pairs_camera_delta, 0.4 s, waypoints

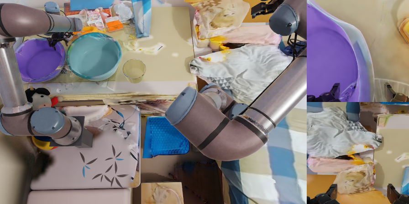R 446 -351 785, 0 -12 99, -100 1 0, 87. L -643 -380 1351, -23 51 83, 74 -46 49, 79. Camera 1217, 1 -36 -93

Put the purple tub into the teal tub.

L: position x=-2 y=+4 z=+4 rotation rx=-0.6 ry=-0.1 rz=+0.2 grip=-1
